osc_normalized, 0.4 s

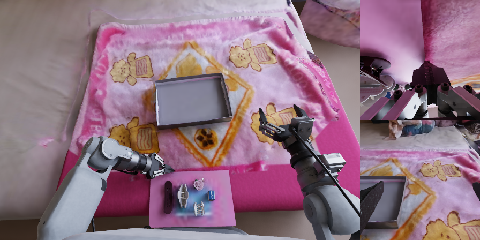R 425 -212 250, 96 14 -26, 15 -99 1, 100. L 273 110 9, 1 -66 -75, 100 4 -2, 0. Camera 102 25 803, 44 8 -89, 6 -100 -6

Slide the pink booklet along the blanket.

[-0.081, 0.023, -0.042, 0.082, 0.007, -0.010, -1.00, 0.048, 0.008, 0.019, 0.000, 0.000, 0.000, 1.00]
